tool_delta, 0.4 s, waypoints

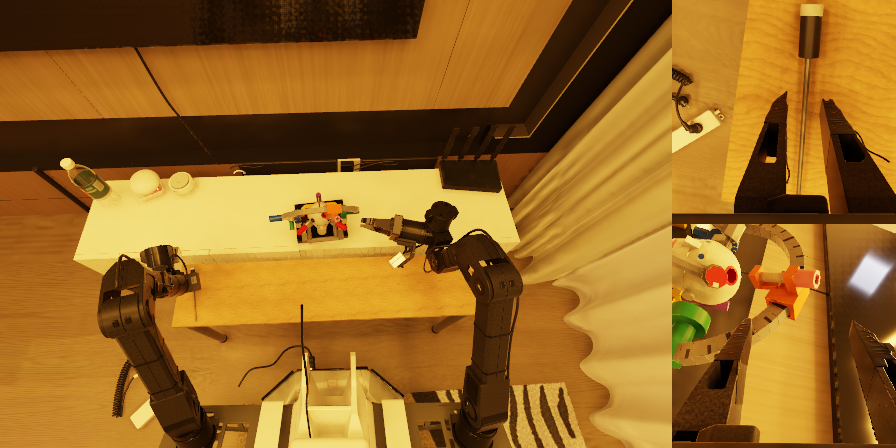R 78 763 386, -98 -1 20, -5 -96 -29, 59. L -437 950 279, -7 95 30, 97 -1 23, 18. Camera 982, 0 89 45, 100 0 0

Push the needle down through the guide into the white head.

R500500500500500500501 L498501520500499500499
